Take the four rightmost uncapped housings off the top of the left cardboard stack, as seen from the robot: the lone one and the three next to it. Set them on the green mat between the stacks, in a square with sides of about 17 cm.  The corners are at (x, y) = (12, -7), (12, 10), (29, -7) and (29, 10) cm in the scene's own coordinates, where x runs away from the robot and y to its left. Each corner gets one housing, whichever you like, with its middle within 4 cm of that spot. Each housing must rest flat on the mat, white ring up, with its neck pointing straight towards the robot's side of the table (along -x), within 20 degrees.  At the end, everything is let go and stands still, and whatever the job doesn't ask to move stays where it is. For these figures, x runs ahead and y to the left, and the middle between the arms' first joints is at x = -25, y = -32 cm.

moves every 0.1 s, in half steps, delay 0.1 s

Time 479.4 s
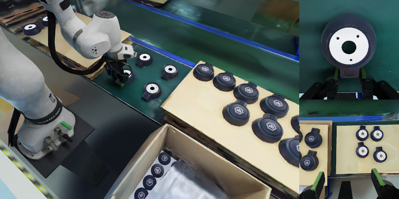C554 R663563258529587540583498444091e566520141 L466657387500600500582500443042e424496346

L497494499500500500540
L500468500500500500538
L500444500502500499528
L500394500502502499519
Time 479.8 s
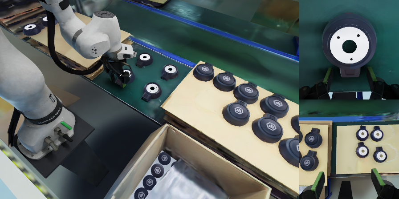C554 R663563258529587540583498444091e566520141 L466656386500600500583500444076e423495344

L497352499502504499509
L504318499513504491500
L513300498522504483500
L524296493531506477500
